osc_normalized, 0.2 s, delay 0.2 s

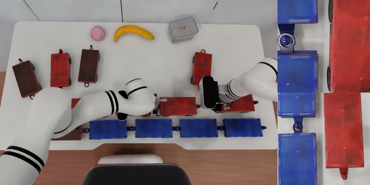R 305 -315 103, 0 0 -100, 100 -1 0, 21. L 304 -108 38, 8 -26 -96, 100 1 8, 21. Camera 149 -8 858, 25 -3 -97, -2 -100 3

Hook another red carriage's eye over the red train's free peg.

[-0.002, 0.067, -0.091, 0.001, -0.001, -0.001, 1.00, 0.000, 0.000, 0.000, 0.000, 0.000, 0.000, 1.00]
